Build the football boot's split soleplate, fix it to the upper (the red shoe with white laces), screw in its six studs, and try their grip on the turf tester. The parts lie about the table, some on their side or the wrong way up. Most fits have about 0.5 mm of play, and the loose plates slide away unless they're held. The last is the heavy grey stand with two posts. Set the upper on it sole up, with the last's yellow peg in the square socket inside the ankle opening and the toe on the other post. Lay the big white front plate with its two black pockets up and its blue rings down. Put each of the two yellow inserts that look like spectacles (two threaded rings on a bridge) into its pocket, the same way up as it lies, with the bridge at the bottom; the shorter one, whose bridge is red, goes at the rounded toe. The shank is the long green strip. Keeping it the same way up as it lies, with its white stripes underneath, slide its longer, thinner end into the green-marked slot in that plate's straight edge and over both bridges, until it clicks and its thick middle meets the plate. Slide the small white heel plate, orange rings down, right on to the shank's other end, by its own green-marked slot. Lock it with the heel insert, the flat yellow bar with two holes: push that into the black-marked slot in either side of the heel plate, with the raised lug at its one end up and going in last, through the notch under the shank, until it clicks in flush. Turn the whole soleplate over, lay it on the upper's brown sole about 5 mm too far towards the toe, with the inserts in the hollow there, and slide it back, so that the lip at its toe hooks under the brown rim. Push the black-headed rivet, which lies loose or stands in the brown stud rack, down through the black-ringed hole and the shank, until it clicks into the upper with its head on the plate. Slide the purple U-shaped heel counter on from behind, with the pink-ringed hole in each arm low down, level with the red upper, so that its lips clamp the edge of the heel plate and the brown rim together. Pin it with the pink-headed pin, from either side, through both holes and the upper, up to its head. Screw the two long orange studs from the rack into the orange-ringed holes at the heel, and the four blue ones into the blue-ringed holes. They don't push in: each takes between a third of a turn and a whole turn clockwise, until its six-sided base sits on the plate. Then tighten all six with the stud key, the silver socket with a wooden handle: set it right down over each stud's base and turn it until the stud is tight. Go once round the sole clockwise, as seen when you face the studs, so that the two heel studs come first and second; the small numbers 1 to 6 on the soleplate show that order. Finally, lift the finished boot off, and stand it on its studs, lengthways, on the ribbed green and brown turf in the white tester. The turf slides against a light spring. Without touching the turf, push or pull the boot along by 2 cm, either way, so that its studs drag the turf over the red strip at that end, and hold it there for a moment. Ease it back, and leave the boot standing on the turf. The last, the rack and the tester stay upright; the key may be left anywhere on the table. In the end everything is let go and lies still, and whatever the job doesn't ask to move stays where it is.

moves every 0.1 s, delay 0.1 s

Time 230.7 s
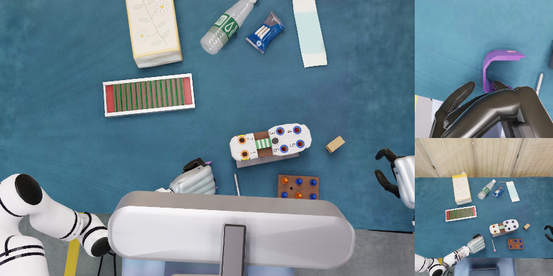C579 R595733277438572530492455589024e616661197 L490765275499600501598500522023e417674258

R509493500502506504500
R511494499502506503500
R508494500502505503500
R507495500502504503500
R506495501502504503500
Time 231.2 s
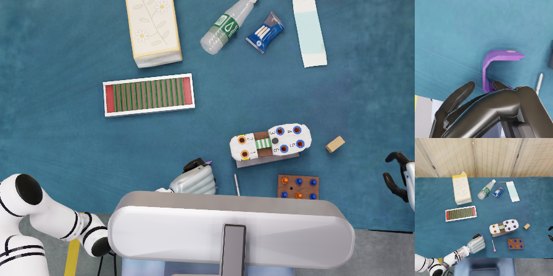C579 R600732275437569537501454589024e616661194 L490766275499600501598501522023e417674258

R507495501502505503500
R507494500502505503500
R504495501502503502500
R501496502
R500496503
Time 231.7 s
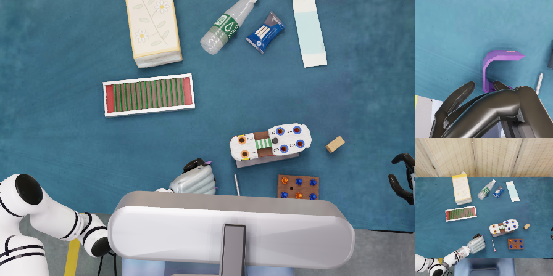C579 R602732274438567541508453588024e616662193 L490766275499600501598501522023e417674258

R501496502
R501496502
R500498502
hold
hold
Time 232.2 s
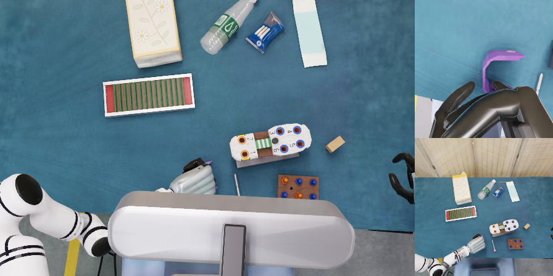C579 R602731275437566542508452588024e616662193 L490766275499600501598501522023e417674258

hold
L499507499
L499512499
L498513498
L499508498
L499506498
L500507499
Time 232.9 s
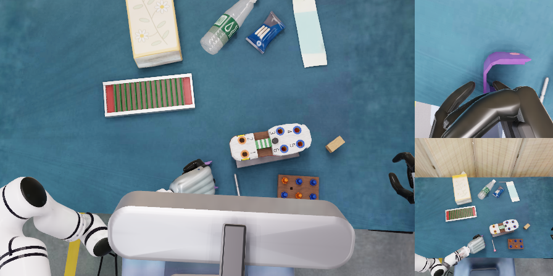C579 R602731275437566542508452587024e616662193 L490770275499600501598500522023e418678257

L499508499
L499508499
L500505498
L500503499499500500479
L499504500499500500479
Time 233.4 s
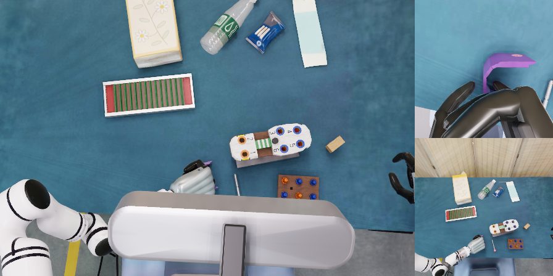C579 R602731275437566542508452587024e616662193 L490773275499600500598500522014e418680256

L499503501
L499502500
L498502500
L498502500
L498502499
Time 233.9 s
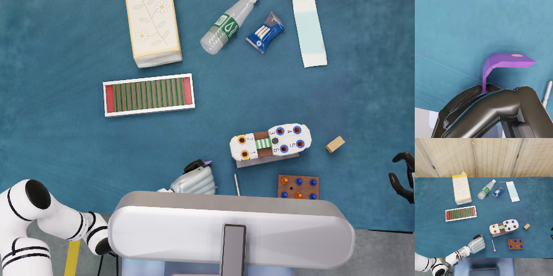C579 R602731275437566542508452587024e616662193 L490773275500600500598500522003e418679256

L498502499
L498502499
L498502499
L498502499
L498502499
L498502499
L498502499
L498502499
L498502499
L498502499
L498487500
L498473500
L497474516
L493485531
L492492529
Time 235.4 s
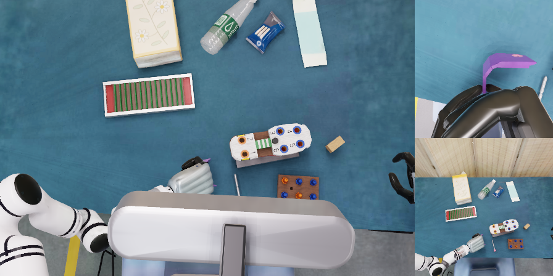C579 R602731275437566542508452587024e616662193 L489767276499600498598501522003e417674258

L494495527503500500500
L495498525
L494498527
L495498521
L498497513502500499500
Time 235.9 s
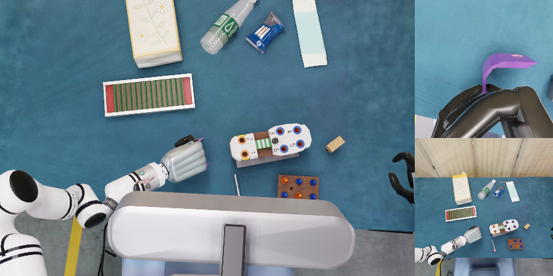C579 R602731275437566542508452587024e616662193 L485767290499600499597501523003e417670259

L499500509
L500503508
L500504507
L501503505
L501503504
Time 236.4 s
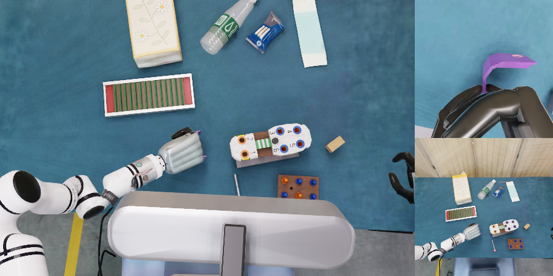C579 R602731275437566542508452587025e616662193 L483769295499600500597501524003e418671259

L501503504
L501503505
L502501504
L502499501
L503498499
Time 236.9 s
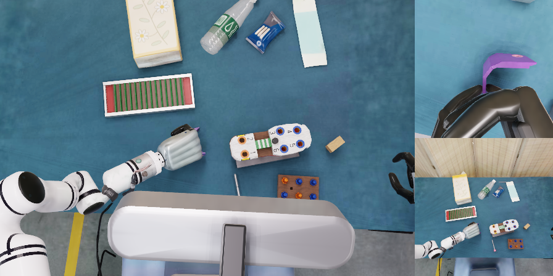C579 R602731275437566542508452587025e616662193 L482771297499600500597501524003e419673259

L503498499
L503498499
L503498499
L502498500
L502499500
hold
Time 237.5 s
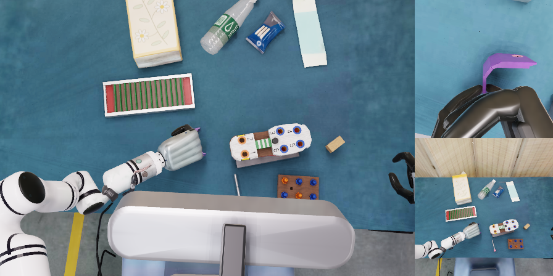C579 R602731275437566542508452587025e616662193 L483771297500600500597500523003e419673259

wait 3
L501502500500499500500
L501505500
L501508500499498501500
L500506501
L500501500499499500518
L499497500500499500518
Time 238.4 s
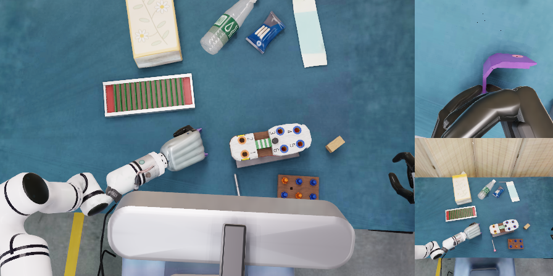C579 R602731275437566542508452587025e616662193 L484773297499600500597501525004e420674259

L499497500500500500511
hold
L498500501
L498500501
L498500501
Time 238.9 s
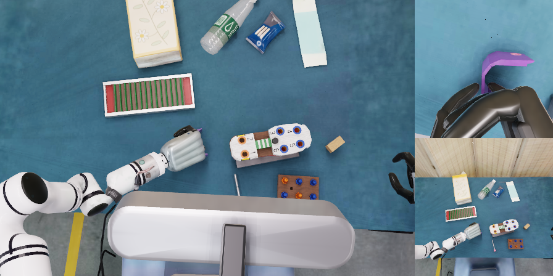C579 R602731275437566542508452587025e616662193 L484772296500600499597500525012e419674259

L498500501
hold
hold
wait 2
R485499502499499500523 L499488500
R471498504498498500523 L498476499500499500500
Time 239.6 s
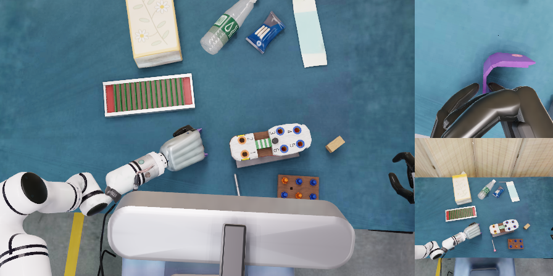C579 R601731275437566542508452588029e616662193 L483771297499600499597501525012e419673259

R467497505497497501513 L499471501
R469497506497497500526 L488478498500495495500
R467497506497497500525 L476483497500491492500
R468497505497498501514 L471489495500490492500
R468498505497498501521 L472489495500490492500
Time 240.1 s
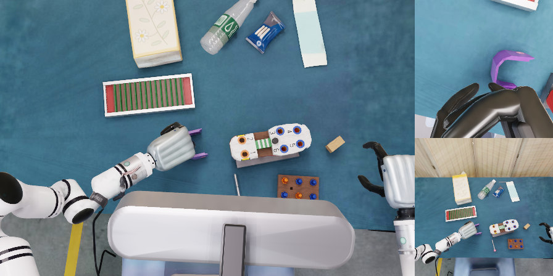C579 R584729278436568536504456590064e616661196 L477761296506600500594494533012e411666257

R466498506496498500520 L471490493500489492500
R465498506496498501512 L471491494500489492500
R465499506497497502505 L473492494500490492500
R464501505497497501500 L473491495500490492500
R462501506496497501500 L472491495500490492500
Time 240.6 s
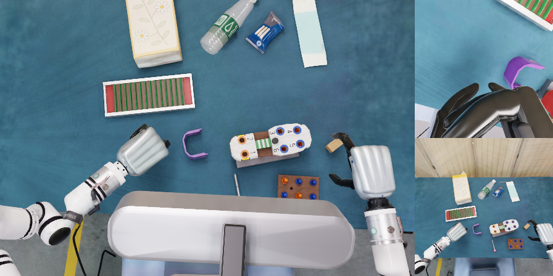C579 R568729282435570529500461592082e616663202 L463756294520598501585482550012e400668250

R476501504497499501500 L482494497500494495500
R477503504497499501500 L482495496500494495500
R471506505496498500500 L478492495501492493500
R462505506496497501500 L471492495501490493500
R475504504497498501500 L481494497500494495500
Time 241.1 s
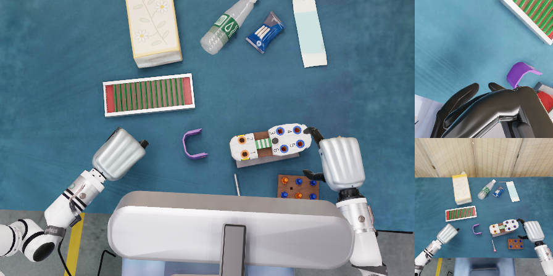C579 R553730285434572523497467594082e614669210 L451753292531595505574473562012e393669243

R476506504497498501500 L481494497500494495500
R472510505496498500500 L477492496501492494500
R463511506495497501500 L471492495501489493500
R477506504497498501500 L481495497500493495500
R478508504497498500500 L482494497500494495500
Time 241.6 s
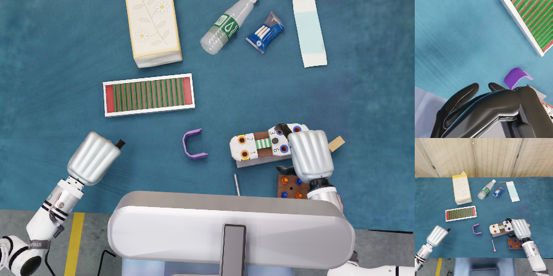C579 R539734287433573515493473596082e608677220 L440749290541591509561466571012e388670236

R474514506496498499500 L477492496501492494500
R465515506495497500500 L471491495501490493500
R479510504497498500500 L482494497500494495500
R479511504497498500500 L481494497501494496500
R474516506495498499500 L477492496501492494500
